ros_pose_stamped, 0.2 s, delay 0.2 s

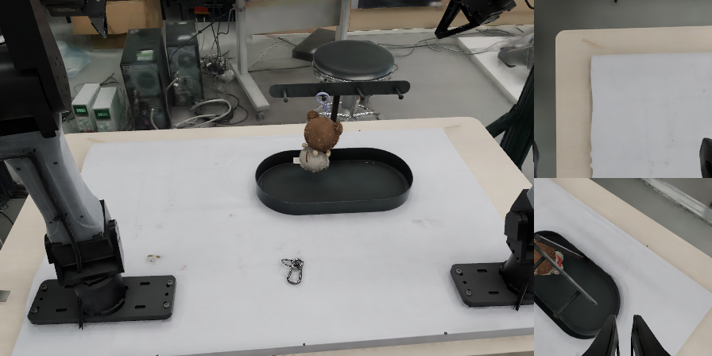R 308 -233 280, 38 48 -79, 66 -74 -13, 11. L 276 361 303, 46 1 -89, 1 -100 -1, 98. Camera -392 93 557, 77 -4 -64, -5 -100 0
right_pose: {position: {x: 0.3079, y: -0.2328, z: 0.2795}, orientation: {x: -0.892, y: -0.317, z: -0.275, w: 0.169}}
right_gripper: {position: 0.0112}
left_pose: {position: {x: 0.2756, y: 0.3608, z: 0.3031}, orientation: {x: -0.971, y: -0.006, z: -0.239, w: 0.005}}
left_gripper: {position: 0.0982}

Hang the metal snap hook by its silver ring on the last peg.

right_pose: {position: {x: 0.3096, y: -0.2440, z: 0.2805}, orientation: {x: -0.906, y: -0.293, z: -0.265, w: 0.152}}
right_gripper: {position: 0.0101}
left_pose: {position: {x: 0.2757, y: 0.3608, z: 0.3033}, orientation: {x: -0.971, y: -0.006, z: -0.239, w: 0.005}}
